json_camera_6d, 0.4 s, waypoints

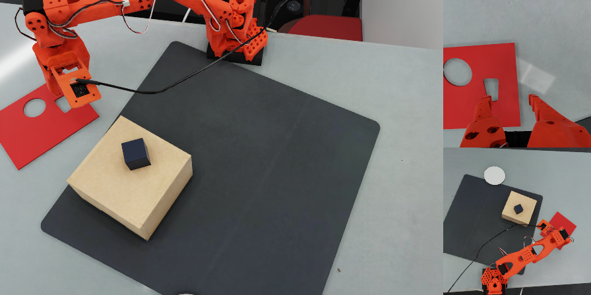R -244 -107 574, -3 42 91, 81 -53 27, 40. Camera 514, -1 -41 -91
{"arm": {"position": [-0.244, -0.107, 0.574], "rotation": [-0.590, -0.740, 0.322, 0.807, -0.527, 0.267], "gripper": 0.040}}

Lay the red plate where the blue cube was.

{"arm": {"position": [-0.248, -0.096, 0.595], "rotation": [-0.591, -0.742, 0.316, 0.805, -0.520, 0.286], "gripper": 0.038}}
